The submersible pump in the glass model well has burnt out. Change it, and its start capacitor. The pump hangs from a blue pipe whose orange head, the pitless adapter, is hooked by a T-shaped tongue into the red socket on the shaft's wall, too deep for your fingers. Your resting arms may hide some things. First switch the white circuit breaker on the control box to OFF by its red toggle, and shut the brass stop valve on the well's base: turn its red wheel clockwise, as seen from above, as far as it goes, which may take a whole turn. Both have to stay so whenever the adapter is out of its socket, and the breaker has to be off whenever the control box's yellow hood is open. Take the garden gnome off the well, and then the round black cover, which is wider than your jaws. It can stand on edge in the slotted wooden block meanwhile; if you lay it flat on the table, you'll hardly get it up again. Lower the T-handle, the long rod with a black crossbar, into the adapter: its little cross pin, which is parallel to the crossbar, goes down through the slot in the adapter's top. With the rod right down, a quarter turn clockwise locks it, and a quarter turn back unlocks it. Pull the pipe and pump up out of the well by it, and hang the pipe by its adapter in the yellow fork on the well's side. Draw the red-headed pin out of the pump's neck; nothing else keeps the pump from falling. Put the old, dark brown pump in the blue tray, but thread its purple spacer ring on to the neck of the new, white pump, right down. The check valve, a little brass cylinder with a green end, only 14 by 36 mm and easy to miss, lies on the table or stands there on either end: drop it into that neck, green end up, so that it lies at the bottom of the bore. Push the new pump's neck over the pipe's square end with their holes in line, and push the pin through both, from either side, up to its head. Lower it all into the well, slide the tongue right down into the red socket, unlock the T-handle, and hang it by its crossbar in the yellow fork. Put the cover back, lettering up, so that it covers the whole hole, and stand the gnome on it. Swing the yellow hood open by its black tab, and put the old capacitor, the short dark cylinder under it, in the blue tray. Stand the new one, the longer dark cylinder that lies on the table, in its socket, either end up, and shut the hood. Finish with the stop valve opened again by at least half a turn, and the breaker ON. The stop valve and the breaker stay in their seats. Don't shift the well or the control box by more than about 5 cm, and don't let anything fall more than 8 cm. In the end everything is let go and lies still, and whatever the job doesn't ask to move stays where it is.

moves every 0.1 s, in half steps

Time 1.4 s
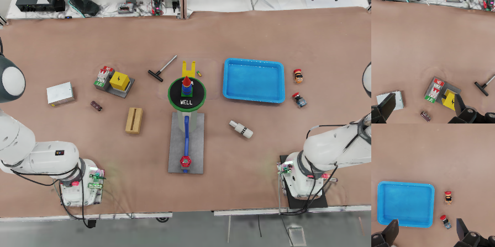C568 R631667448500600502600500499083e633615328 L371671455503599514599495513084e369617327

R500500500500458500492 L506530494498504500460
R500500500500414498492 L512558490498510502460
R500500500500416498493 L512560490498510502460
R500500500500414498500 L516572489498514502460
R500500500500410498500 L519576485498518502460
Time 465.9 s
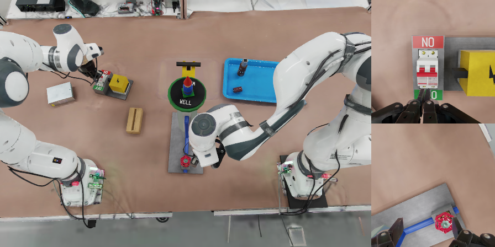C568 R511740311500600501458501409072e615626347 L378757414499600498597501475000e373616324

L501508484
L504508496
L506508504
L506508508
L508506512
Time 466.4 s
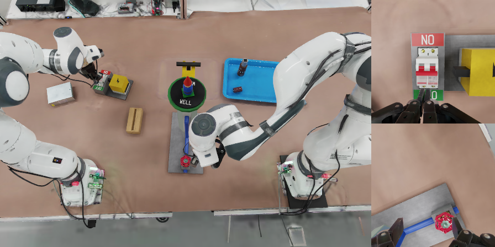C568 R511740311500600501458501409072e615626347 L378759413499600499597501475000e373616325

L509504518
L509500520
L511498524
L513496528
L513498526
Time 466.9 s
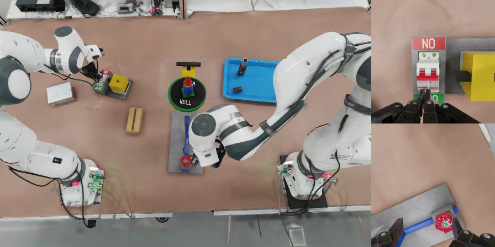C568 R511740311500600501458501409072e615626347 L378760415499600500597501475000e373617326

L513498520
L511498514
L512498510
L512496508
L512496508
L512496508
L512496508
L512496508
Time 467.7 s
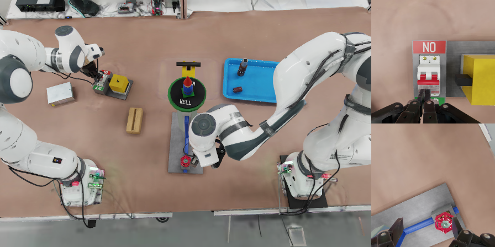C568 R511740311500600501458501409072e615626347 L378760416499600500597501475000e373618328

L512496508
L510496506
L506498504
hold
hold
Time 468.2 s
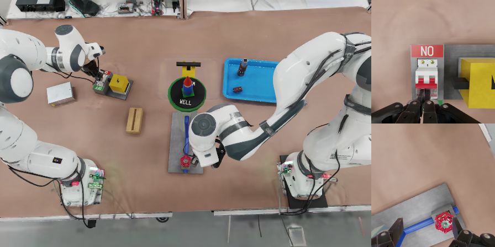C568 R511740311500600501458501409072e615626347 L379760418500600500597500475000e374618328

hold
L502498496
L502498496
hold
hold
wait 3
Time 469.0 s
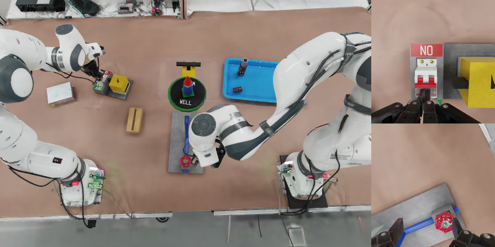C568 R511740311500600501458501409072e614626347 L379760417500600499597500475000e374618328

hold
L502498504
L504498508
L506498512
L505500516
L505502518
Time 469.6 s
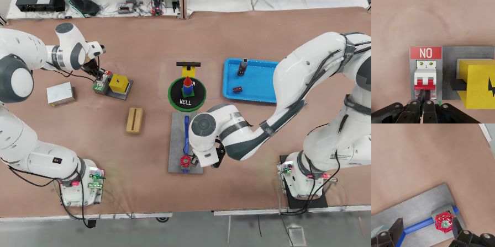C568 R511740311500600501458501409072e614626347 L380759419500600499597499475000e374618328

L503504518
L505504522
L507504528
L507504532
L509506536
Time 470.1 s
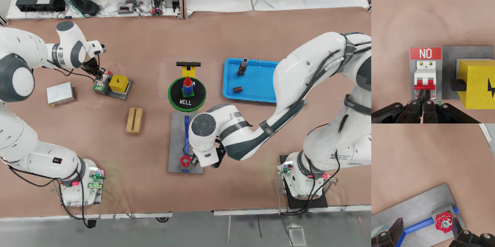C568 R511740311500600501458501409072e614626347 L380759419500600497597499475000e374618329

L509506534
L507508532
L505512526
L503512520
L501514516
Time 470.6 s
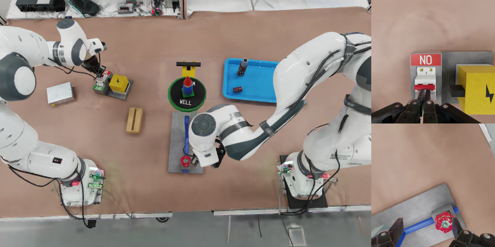C568 R511740311500600501458501409072e614626347 L381758422500600498597499475000e374619330

L502512512
L502512510
L502512510
L500512510
L500512510
L500510510
L500510510
L500510510
L500510510
L500510510
L500510508
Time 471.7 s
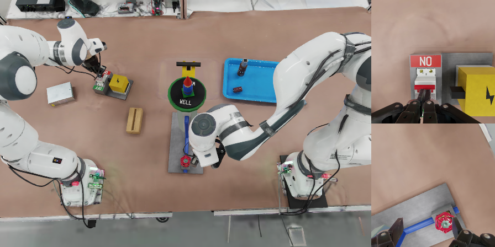C568 R511740311500600501458501409072e614626347 L381758422500600498597499475000e374619331

L500510508
L500508506
L500506502
L500506502
L498506500
L500506502
L500506502
L500506502
L498506500
L500506500
L500506502
L498506500
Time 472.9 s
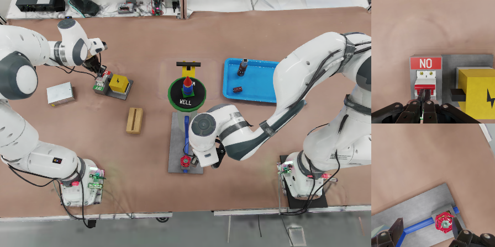C568 R511740311500600501458501409072e614626347 L381759423500600499597499475000e375619331

L498488500502498500540
L498470498502498500540
L498454496502498500540
L500438492500498500540
L499424484500498500534
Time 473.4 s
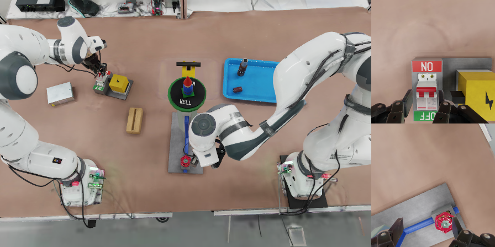C568 R511740311500600501458501409072e614626347 L382756425501600500597499475043e374619331

L495414478500498502523
L493408472500498502511
L491408470
L489428470
L487448472
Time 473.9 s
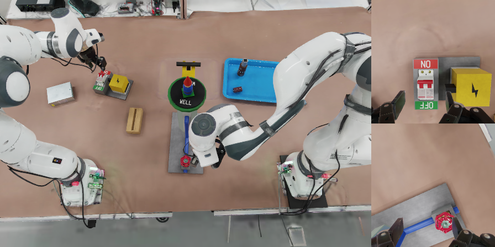C568 R511740311500600501458501409072e614626347 L383746425502600501597498474060e373616325

L485466473
L483476473498498506500
L483478473498498506500
L485478477
L487480480
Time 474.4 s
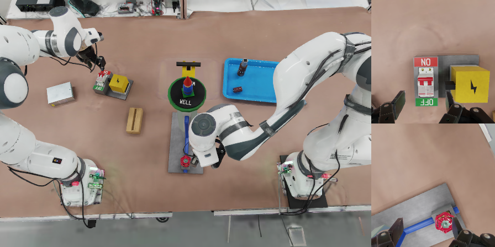C568 R511740311500600501458501409072e614626347 L383744424502600500597498474060e373616323

L487480480
L487480480
L487480480
L487480480
L487482480
L489484482
L495488484
L497494486
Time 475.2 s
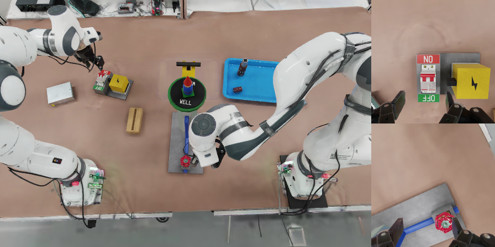C568 R511740311500600501458501409072e614626347 L381742423501600500597499475060e372615321

L496498488
L496500490
L496500490
L498498492
L498498494
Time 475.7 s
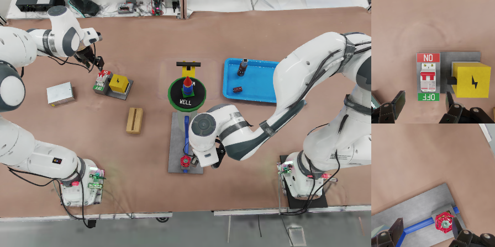C568 R511740311500600501458501409072e614626347 L381742422500600500597500475060e372615321

L498498494
L498498494
L498498494
L498498496
L498498496
L498498496
L498498496
L498498496
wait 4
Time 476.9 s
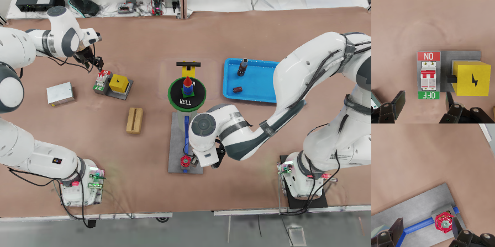C568 R511740311500600501458501409072e614626347 L381742422500600500597500475060e372615320

hold
hold
hold
hold
hold
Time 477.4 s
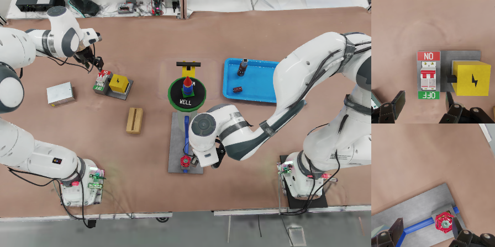C568 R511740311500600501458501409072e614626347 L381742422500600500597500475060e372615320

hold
hold
hold
hold
hold
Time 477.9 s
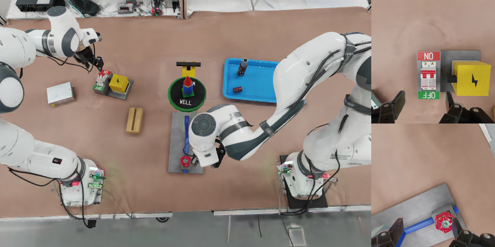C568 R511740311500600501458501409072e614626347 L381742422500600500597500475060e372615320

done
